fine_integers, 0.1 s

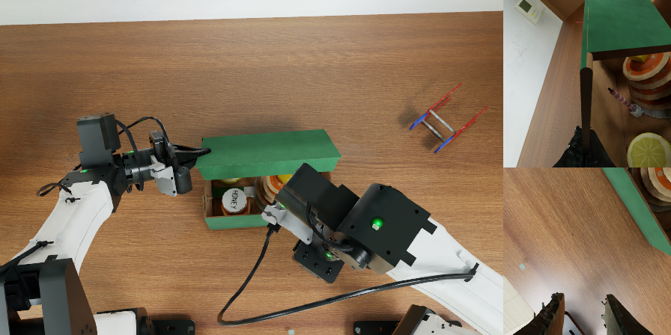R 141 -63 199, 8 17 -98, 84 -54 -2, 26. L 320 124 167, 31 -91 -27, -73 -5 -68, 3. Camera 17 12 867, 36 3 -93, 0 -100 -3
14104,-6297,19904,-26566,-14452,-2254,2608,31961,12449,16676,12193,-19575,17069,252

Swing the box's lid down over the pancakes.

14272,-6108,20802,-26905,-13762,-2902,2606,30375,12810,14238,11592,-20460,18260,0
